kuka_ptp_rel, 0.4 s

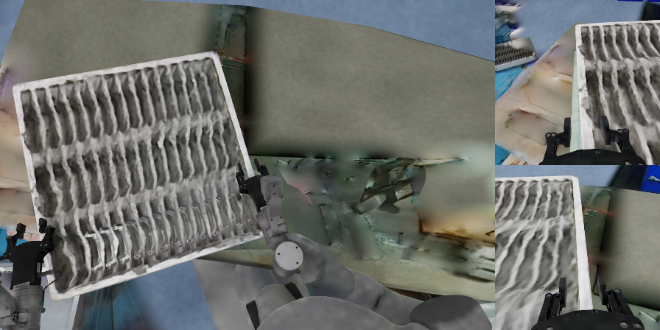R joints -10 7 -43 -122 21 36 -58, 404 -53 194, 90 -6 -43, -6 -100 1, 40. L joints 35 52 -28 -103 -53 19 -13, 440 473 209, 90 -8 -42, -9 -100 1, 39. Camera 350 85 914, 8 -19 -98, -35 -93 15

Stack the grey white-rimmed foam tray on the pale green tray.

R: PTP_REL {A1 2.72, A2 -1.68, A3 1.03, A4 -0.98, A5 1.92, A6 4.14, A7 -1.43}
R: GRIP(50.8)
L: PTP_REL {A1 0.11, A2 -0.15, A3 -3.63, A4 -2.57, A5 -0.54, A6 4.34, A7 -0.04}
L: GRIP(51.5)
